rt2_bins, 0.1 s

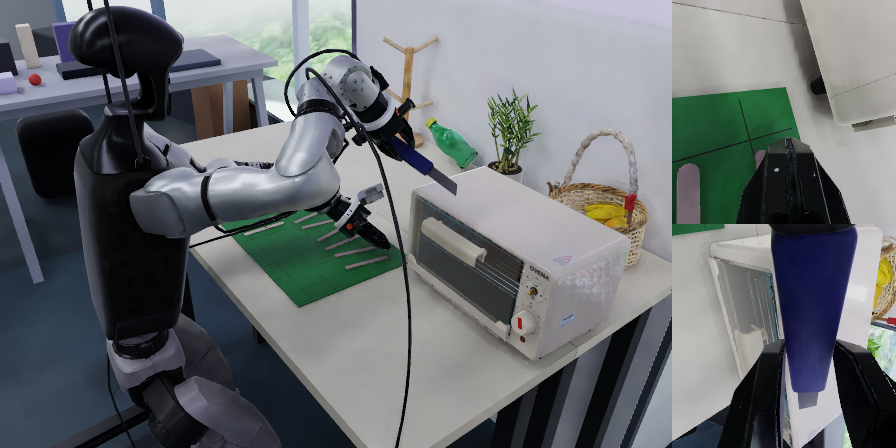R 369 -160 274, 63 2 -77, 77 -8 63, 23. L 415 -72 31, 52 -64 -57, -27 -76 60, 0. Camera -168 -792 634, 47 72 -52, 84 -54 0

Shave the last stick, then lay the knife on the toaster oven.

0 135 121 127 120 130 123 255 128 128 128 128 128 128 255
